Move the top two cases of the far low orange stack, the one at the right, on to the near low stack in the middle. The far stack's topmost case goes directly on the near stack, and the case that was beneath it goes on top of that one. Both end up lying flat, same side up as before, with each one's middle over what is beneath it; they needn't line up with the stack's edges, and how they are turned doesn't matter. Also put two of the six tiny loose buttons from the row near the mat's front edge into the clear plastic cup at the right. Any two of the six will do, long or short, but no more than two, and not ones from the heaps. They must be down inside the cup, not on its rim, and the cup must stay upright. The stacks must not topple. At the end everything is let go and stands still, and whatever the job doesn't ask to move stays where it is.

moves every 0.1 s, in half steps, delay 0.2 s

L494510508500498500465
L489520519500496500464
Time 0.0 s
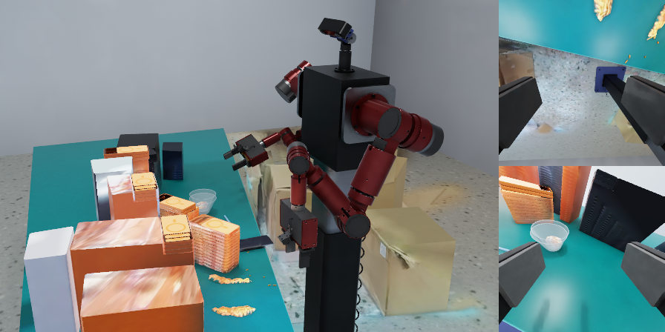C520 R479692784413537467456472585078e604659830 L534690574501600501467499594078e576669588

L478540540500490500460
L468556558500486500476
L464566572500486500490
L462572575500486500500
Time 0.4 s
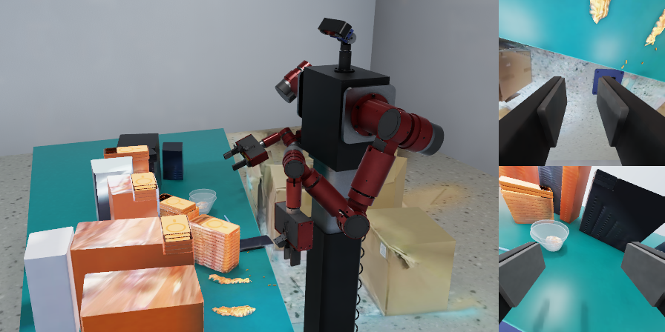C520 R479692784413537467456472585078e604659830 L530695578500600500462500593029e576671591

L462574577501486498500
L462574577501484498500
L463568573500484500500
L466562568500486500500
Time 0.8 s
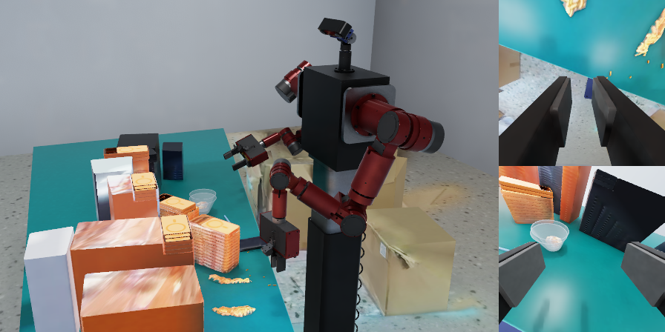C520 R479692784413537467456472585078e604659830 L521711595500600500450500587019e577675603

L476544549501492498500
L488528532501496498500
L494512515
L500504504
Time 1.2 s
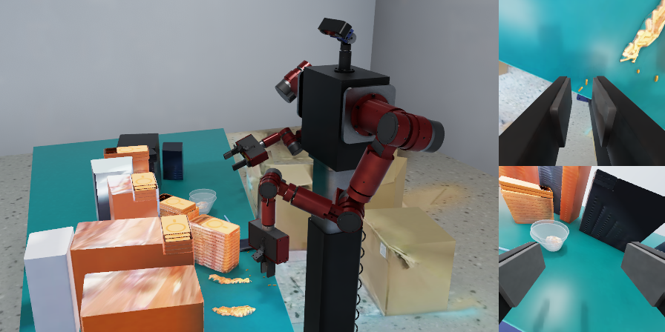C520 R479692784413537467456472585078e604659830 L514722607500600500443501582019e577675610

hold
hold
L501512503500504500500
L503522503500510500500
L505532502500512500500
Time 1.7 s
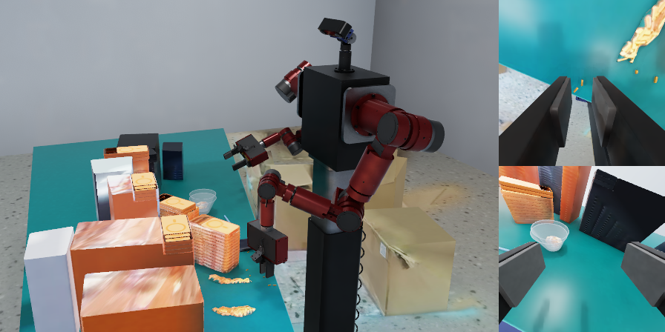C520 R479692784413537467456472585078e604659830 L514723608501600500443501582019e577675611

L504540502500510500500
L504536502
L502530501
L502522501
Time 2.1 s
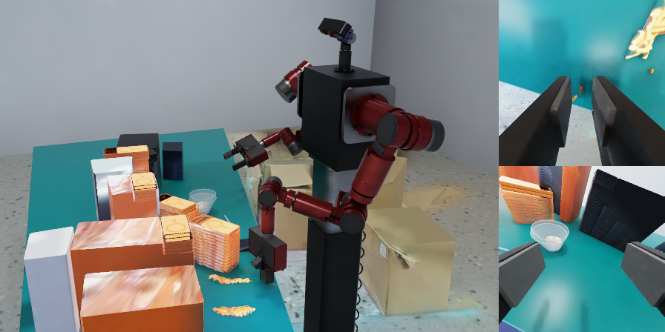C520 R479692784413537467456472585078e604659830 L514730609500600500449500586019e579677610

L503514499
L503508499
L500504500
L500504500
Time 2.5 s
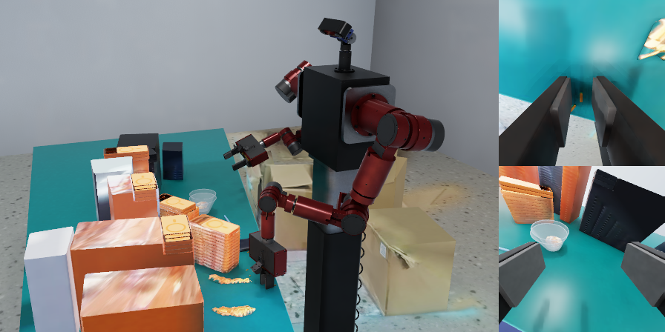C520 R479692784413537467456472585078e604659830 L514734609500600500449500586019e580677610

hold
L500502500500500500482
L500502500500500500482
hold
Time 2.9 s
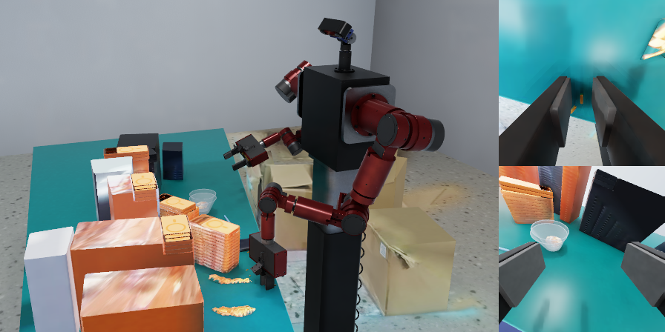C520 R479692784413537467456472585078e604659830 L514735609500600500449500586019e580678610

hold
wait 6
L500490500
L500482500
L498474514501504503500
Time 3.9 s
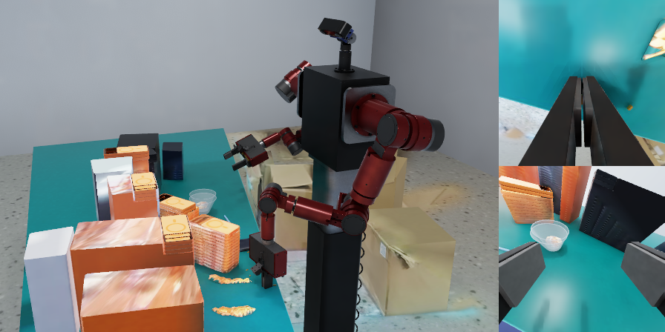C520 R479692784413537467456472585078e604659830 L514735609500600500449500586001e580678610

L499466528500508504500
L499474561500520509500
L500486590501530512500
L501496607502536514500
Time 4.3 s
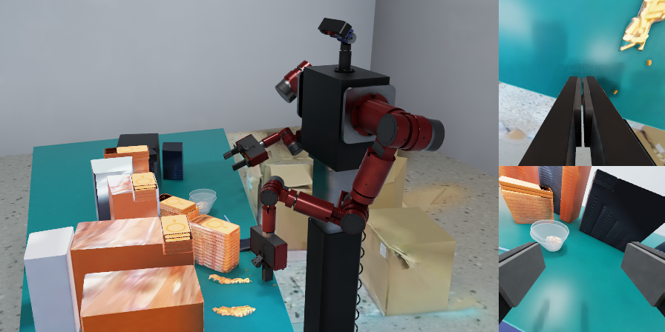C520 R479692784413537467456472585078e604659830 L515730611499600499452500587001e580678611

L497500617502540514500
L493500619501542513500
L489500618500542515500
L486500616502542516500
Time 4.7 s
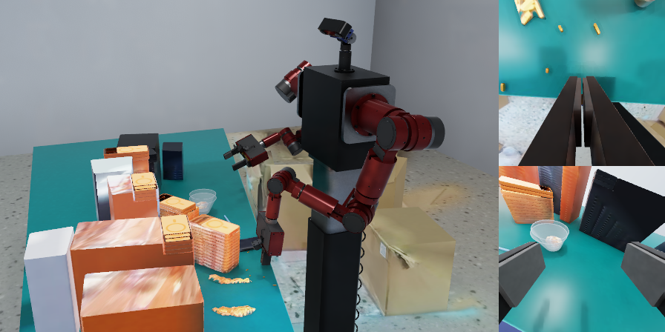C520 R479692784413537467456472585078e604659830 L513728635488599502480495598001e584680618

L486500616502540516500
L481498616502540516500
L479498616500542515500e489486550
L474498613500542515500e486480555
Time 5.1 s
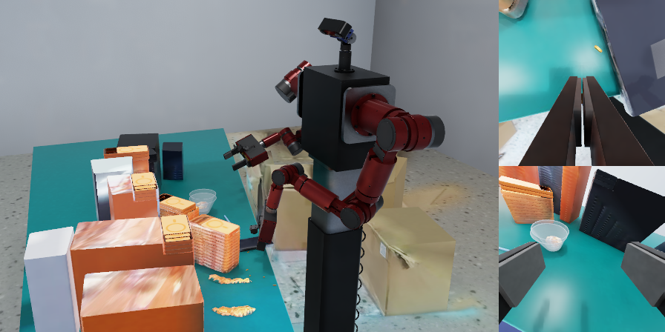C520 R479692784413537467456472585078e604659830 L510728660477597509512494599001e583679625

L474498618502542514500
L475498611502540514500
L473498606500538515500
L479508578500528511500e487476544
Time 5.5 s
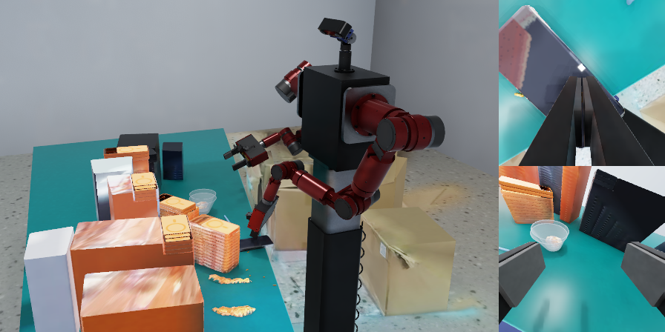C520 R479692784413537467456472585078e604659830 L505729685470594518543496590001e580675634

L485516554500520509500e497482540
L497520531501510503500
L500520509
L499512502
